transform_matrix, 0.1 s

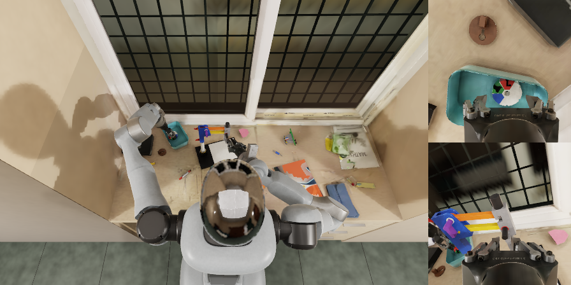R 496 -31 235, 82 34 -47, 18 -92 -35, 21. L 656 317 38, 18 -19 -96, 74 68 0, 74. Camera -151 26 1309, 50 2 -86, 0 -100 -2
right matrix: 0.548 0.185 0.816 0.496 -0.198 -0.919 0.341 -0.031 0.813 -0.349 -0.467 0.235; gripper: 0.021
left matrix: -0.651 0.738 0.181 0.656 0.712 0.675 -0.191 0.317 -0.263 0.004 -0.965 0.038; gripper: 0.074

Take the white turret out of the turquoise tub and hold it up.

right matrix: 0.548 0.184 0.816 0.496 -0.199 -0.919 0.340 -0.031 0.813 -0.349 -0.467 0.235; gripper: 0.020
left matrix: -0.652 0.736 0.185 0.657 0.710 0.677 -0.194 0.318 -0.268 0.005 -0.963 0.029; gripper: 0.075
